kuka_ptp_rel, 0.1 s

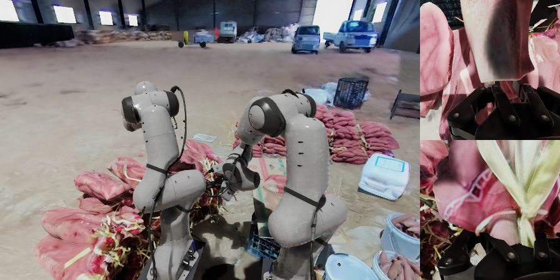R joints 40 16 5 -142 145 139 29, 355 223 138, 28 83 -49, 85 -45 -26, 63. L joints 43 29 -4 -98 -11 97 -25, 444 509 192, -24 -48 -84, -92 40 3, 32. Camera -520 -73 883, 86 25 -45, 28 -96 0

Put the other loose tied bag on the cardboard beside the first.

R: PTP_REL {A1 -0.02, A2 -0.24, A3 0.03, A4 -0.15, A5 0.05, A6 0.12, A7 0.02}
R: GRIP(63.1)
L: PTP_REL {A1 -0.01, A2 -0.06, A3 0.03, A4 -0.07, A5 0.00, A6 0.12, A7 0.02}
L: GRIP(33.3)
